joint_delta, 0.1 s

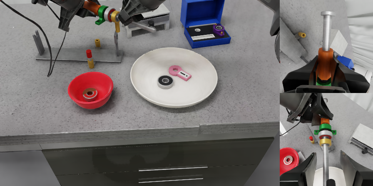R joints 23 104 -99 25 51 -39, 430 -27 172, 45 54 -71, 79 -61 3, 47. L joints -18 111 -106 -21 46 -62, 501 69 148, 56 -43 -70, 56 -43 71, 24. Camera -133 -34 480, 69 -1 -72, -4 -100 -2

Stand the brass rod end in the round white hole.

R498503491523503492501 L501501503500498501476
